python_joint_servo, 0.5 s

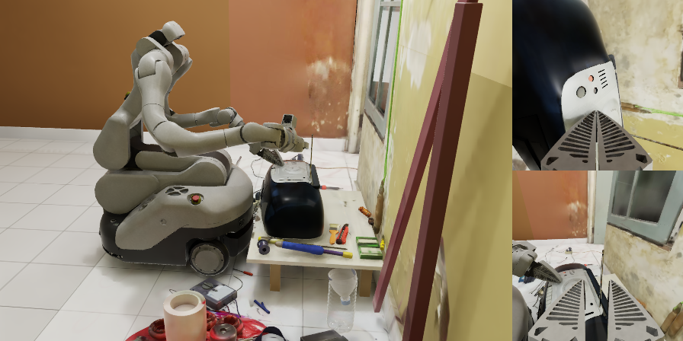R joints -35 -46 -10 -94 27 -18 67, 553 -103 541, 29 88 -37, 95 -30 3, 41. L joints 83 6 6 -134 -93 6 48, 468 126 384, 77 -20 -61, 59 -15 79, 0. Camera 549 -1830 1065, -9 93 -34, 99 10 0
right.servo_j([-0.609, -0.800, -0.176, -1.644, 0.470, -0.319, 1.177])
right.gripper.move(0.041)
left.servo_j([1.452, 0.099, 0.108, -2.345, -1.618, 0.102, 0.841])
left.gripper.move(0.000)

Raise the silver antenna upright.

right.servo_j([-0.608, -0.801, -0.177, -1.645, 0.473, -0.313, 1.177])
right.gripper.move(0.042)
left.servo_j([1.445, 0.096, 0.108, -2.390, -1.617, 0.098, 0.911])
